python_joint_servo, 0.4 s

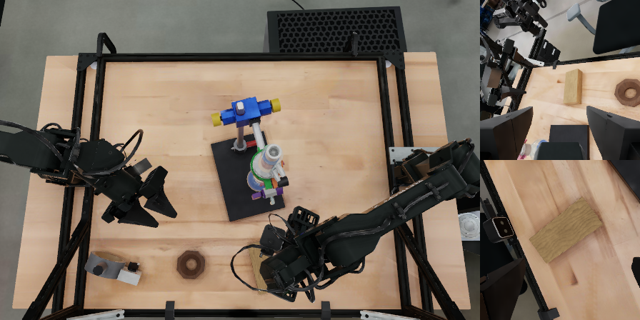R joints 30 108 100 -64 0 53, -207 -89 193, -13 26 -96, 90 -37 -23, 79. L joints -10 59 52 -26 24 -116, -132 155 276, -54 -68 -50, -28 70 -65, 56. Camera -160 -3 949, 21 1 -98, 0 -100 -1
right.servo_j([0.529, 1.886, 1.751, -1.122, -0.001, 0.930])
right.gripper.move(0.079)
left.servo_j([-0.172, 1.037, 0.911, -0.452, 0.411, -2.020])
left.gripper.move(0.056)

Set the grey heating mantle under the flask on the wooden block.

right.servo_j([0.515, 1.951, 1.752, -1.103, -0.043, 1.002])
left.servo_j([-0.176, 1.050, 0.940, -0.581, 0.487, -1.949])
left.gripper.move(0.057)
